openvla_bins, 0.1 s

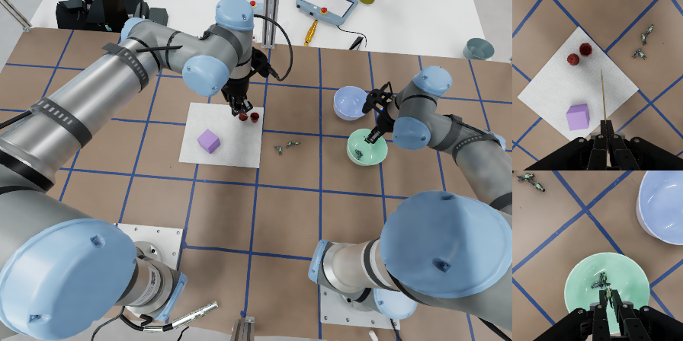R 408 -115 854, -3 31 95, 67 -69 25, 13. L -65 -185 747, -7 39 92, 66 71 -25, 2. Camera 883, 1 -33 -94

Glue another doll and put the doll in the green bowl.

128 128 128 128 128 128 0 128 128 128 128 128 128 0
